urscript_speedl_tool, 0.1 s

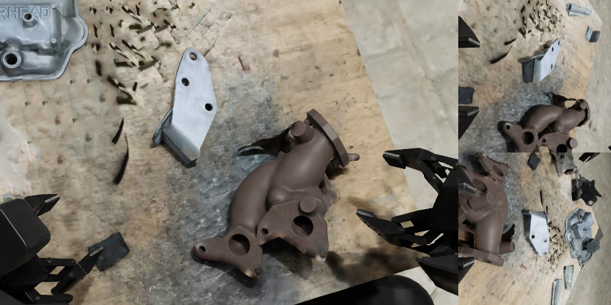R 256 697 119, -66 66 36, 47 -1 88, 68. L -86 726 71, 55 69 47, 64 1 -76, 66. Camera 851, 12 97 22, 99 -12 0

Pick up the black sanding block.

speedl(in_tool([0.005, -0.040, 0.012, 0.14, 0.00, -0.06]), a=5) # right
rq_move(94) # right
speedl(in_tool([-0.029, 0.025, 0.025, -0.07, -0.04, 0.01]), a=5) # left
rq_move(93) # left
